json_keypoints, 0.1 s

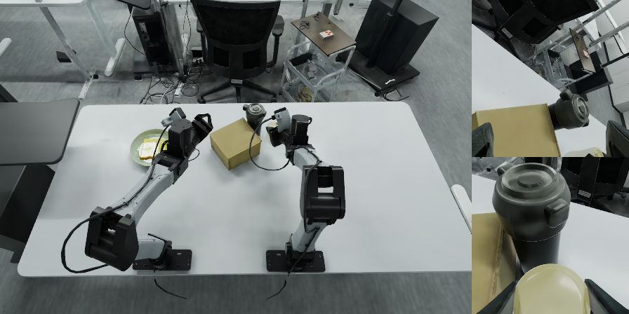R 481 -167 158, 80 40 -45, 45 -89 1, 42. L 410 101 269, 92 -22 -33, 11 -65 75, 75. Camera -176 -33 984, 53 1 -85, 1 -100 -1
{"right": {"points": [385.1, -215.2, 211.9, 466.8, -139.6, 157.5, 494.8, -194.8, 158.1]}, "left": {"points": [299.5, 127.2, 308.3, 415.0, 69.9, 304.8, 404.6, 131.5, 233.7]}}

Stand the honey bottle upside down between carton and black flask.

{"right": {"points": [394.7, -205.8, 208.1, 477.8, -132.4, 153.9, 504.2, -183.8, 155.6]}, "left": {"points": [302.2, 128.6, 299.5, 417.9, 72.2, 289.9, 403.9, 134.9, 220.3]}}
